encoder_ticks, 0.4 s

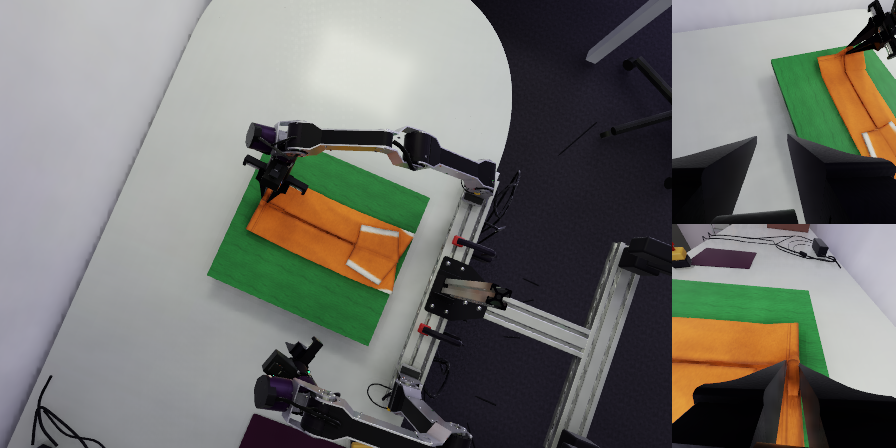R joints 15 140 124 -48 -38 -65, 515 -41 130, 17 68 -71, 98 -8 16, 12. L joints 5 79 74 -59 10 21, 326 283 231, 45 -14 -88, -33 -94 -2, 37. Camera 295 61 1222, 3 -9 -100, -93 -36 1
2221,3638,3459,1503,1612,1309,12,2099,2950,2894,1382,2161,2290,37

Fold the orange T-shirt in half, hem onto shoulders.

2246,3441,3378,1567,1655,1294,0,2099,2950,2894,1382,2161,2290,35
